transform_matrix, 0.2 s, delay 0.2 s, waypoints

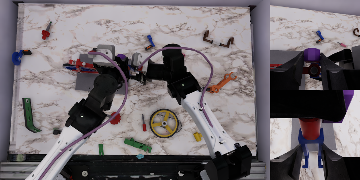R 431 9 158, 15 92 -35, 99 -15 2, 37. L 460 41 242, 91 -23 -34, -13 -95 29, 28. Camera 301 0 853, 8 -1 -100, 0 -100 1
right matrix: 0.038 0.988 0.149 0.431 0.352 -0.153 0.924 0.009 0.935 0.017 -0.353 0.158; gripper: 0.037
left matrix: 0.392 -0.128 0.911 0.460 0.221 -0.948 -0.229 0.041 0.893 0.291 -0.343 0.242; gripper: 0.028

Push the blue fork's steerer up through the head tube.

right matrix: 0.036 0.991 0.128 0.427 0.335 -0.133 0.933 0.012 0.942 0.009 -0.337 0.162; gripper: 0.000
left matrix: 0.384 -0.131 0.914 0.450 0.221 -0.948 -0.229 0.044 0.896 0.290 -0.336 0.246; gripper: 0.000
